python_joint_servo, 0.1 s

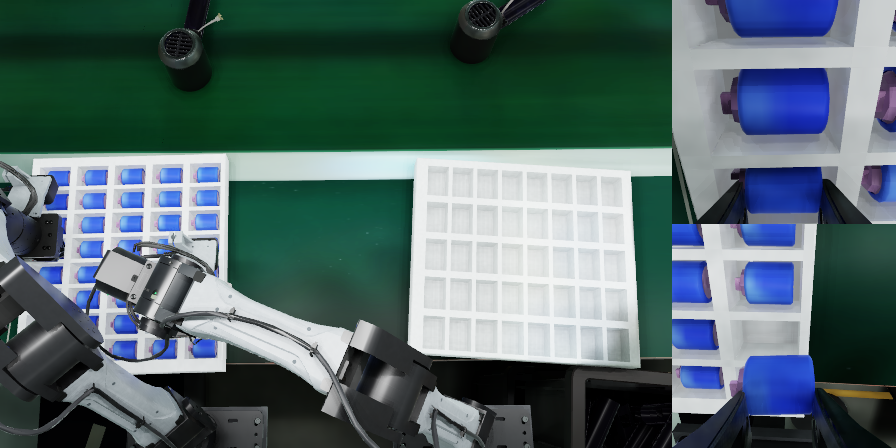R joints 66 119 104 -71 0 63, 167 182 108, 2 6 -100, 6 -100 -6, 33. L joints 41 116 83 -58 1 40, 281 443 43, 0 -1 -100, 2 -100 1, 36. Camera 49 -9 1060, 26 0 -97, -1 -100 0
right.servo_j([1.153, 2.085, 1.808, -1.232, -0.008, 1.096])
right.gripper.move(0.033)
left.servo_j([0.714, 2.022, 1.453, -1.014, 0.009, 0.693])
left.gripper.move(0.036)

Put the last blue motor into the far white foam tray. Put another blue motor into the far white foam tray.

right.gripper.move(0.023)
left.servo_j([0.713, 2.029, 1.455, -1.012, 0.003, 0.692])
left.gripper.move(0.024)
